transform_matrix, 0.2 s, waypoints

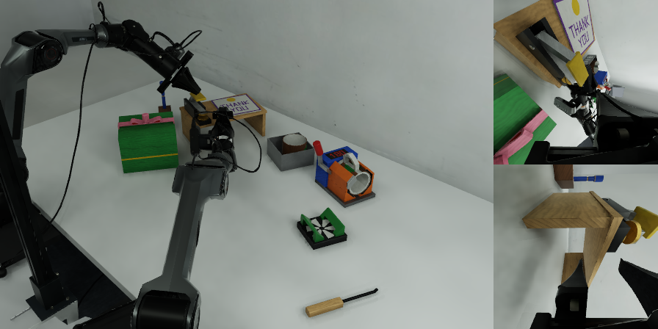R 555 166 91, 70 72 1, 0 -1 100, 64. L 492 203 196, 44 -63 -64, 35 -54 77, 0. Camera -274 -748 738, 60 59 -54, 70 -71 -1
right matrix: -0.716 -0.002 0.698 0.555 0.698 -0.011 0.716 0.166 0.006 1.000 0.009 0.091; gripper: 0.064
left matrix: 0.829 0.348 0.438 0.492 0.559 -0.537 -0.632 0.203 0.015 0.769 -0.639 0.196; gripper: 0.000

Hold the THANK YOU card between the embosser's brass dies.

right matrix: -0.725 -0.001 0.689 0.554 0.689 -0.001 0.725 0.175 0.000 1.000 0.002 0.086; gripper: 0.065
left matrix: 0.829 0.350 0.437 0.493 0.560 -0.536 -0.632 0.203 0.013 0.768 -0.640 0.195
